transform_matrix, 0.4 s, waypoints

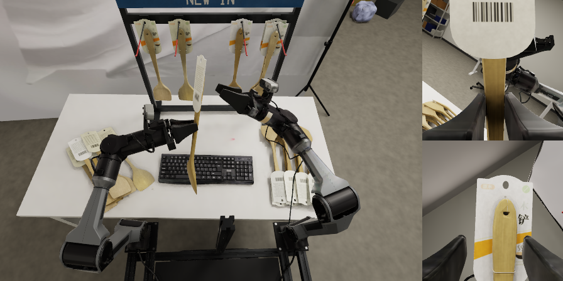R 282 -9 555, 13 86 49, 84 17 -52, 49. L 224 76 476, 32 -95 3, -82 -26 51, 18. Camera -146 24 1016, 51 0 -86, 0 -100 0
right matrix: 0.533 0.836 0.128 0.282 -0.474 0.170 0.864 -0.009 0.701 -0.521 0.487 0.555; gripper: 0.049
left matrix: 0.471 -0.823 0.317 0.224 0.187 -0.257 -0.948 0.076 0.862 0.506 0.033 0.476; gripper: 0.018

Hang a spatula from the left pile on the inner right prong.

right matrix: 0.537 0.834 0.124 0.282 -0.475 0.178 0.862 -0.009 0.697 -0.522 0.492 0.555; gripper: 0.050
left matrix: 0.463 -0.832 0.305 0.220 0.199 -0.237 -0.951 0.075 0.863 0.501 0.056 0.484; gripper: 0.000
